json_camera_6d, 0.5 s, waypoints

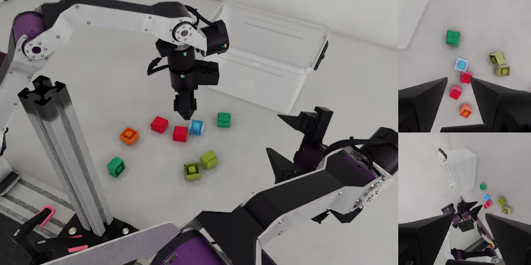R 140 4 691, -42 -43 80, -24 90 36, 67. L -29 -56 906, 5 62 78, 4 78 -62, 47. Camera 735, 0 -64 -76
{"right": {"position": [0.140, 0.004, 0.691], "rotation": [0.876, 0.044, 0.481, -0.242, 0.902, 0.357], "gripper": 0.067}, "left": {"position": [-0.029, -0.056, 0.906], "rotation": [0.998, -0.065, -0.013, 0.043, 0.783, -0.621], "gripper": 0.047}}

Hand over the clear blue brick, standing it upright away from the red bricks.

{"right": {"position": [0.140, 0.004, 0.692], "rotation": [0.875, 0.046, 0.482, -0.243, 0.903, 0.355], "gripper": 0.068}, "left": {"position": [-0.002, -0.056, 0.906], "rotation": [0.985, 0.128, -0.119, -0.175, 0.756, -0.631], "gripper": 0.047}}
